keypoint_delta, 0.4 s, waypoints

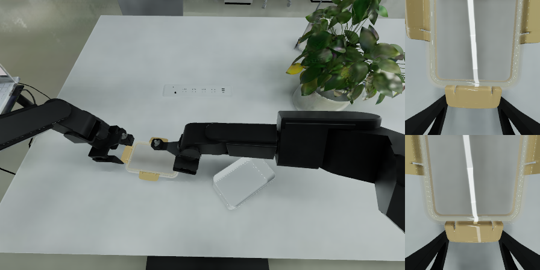R -56 556 212, -21 98 3, 14 0 99, 62. L -263 555 241, 31 95 -4, -14 1 -99, 62. Base. Camera 593, 0 87 49, 100 0 0

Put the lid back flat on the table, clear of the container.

R502503499501500512500500489 L500503500500500511496500491 B500500500
